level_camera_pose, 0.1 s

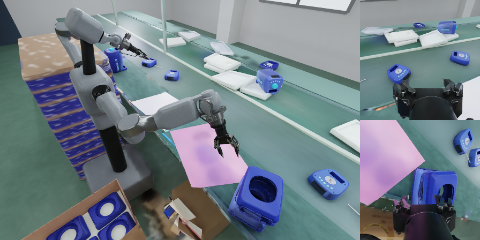R 242 704 570, 38 87 -32, 80 -49 -36, 71. L -284 624 1606, 76 60 26, 33 -1 -94, 88. Camera 936, 0 64 77, 100 0 0
R560676393538587468580451464071 L429656652576560526533499406088

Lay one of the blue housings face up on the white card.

R566673383529588463577456454072
